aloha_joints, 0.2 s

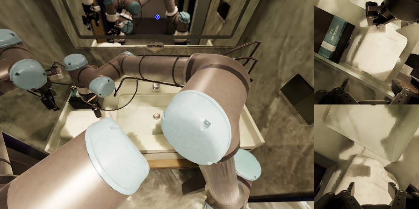R joints 142 -60 81 -113 -86 -67, 305 294 141, -3 7 -100, -87 -49 -1, 72. L joints -47 -58 -127 -80 93 -73, 294 448 240, 3 9 -100, -89 -44 -6, 88. Camera -113 4 751, 60 -5 -80, -5 -100 2
[-0.816, -1.018, -2.219, -1.395, 1.618, -1.278, 1.00, 2.481, -1.053, 1.417, -1.971, -1.504, -1.171, 0.82]

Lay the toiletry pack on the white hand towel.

[-0.843, -1.018, -2.163, -1.443, 1.636, -1.269, 1.00, 2.471, -1.060, 1.416, -1.975, -1.489, -1.154, 0.82]
